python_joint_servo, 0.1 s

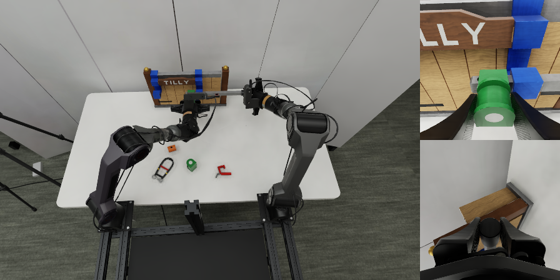R joints -8 111 -57 -68 -38 -31, 484 -244 150, 76 47 -44, -51 2 -86, 26. L joints -50 126 -76 -73 -47 46, 462 4 148, 94 -3 -33, -3 -100 -1, 36. Camera -171 -48 936, 47 -2 -88, -5 -100 0
right.servo_j([-0.148, 1.933, -0.987, -1.186, -0.671, -0.544])
right.gripper.move(0.026)
left.servo_j([-0.879, 2.197, -1.330, -1.272, -0.814, 0.802])
left.gripper.move(0.036)

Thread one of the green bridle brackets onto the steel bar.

right.servo_j([-0.137, 1.934, -0.986, -1.165, -0.664, -0.564])
right.gripper.move(0.023)
left.gripper.move(0.033)
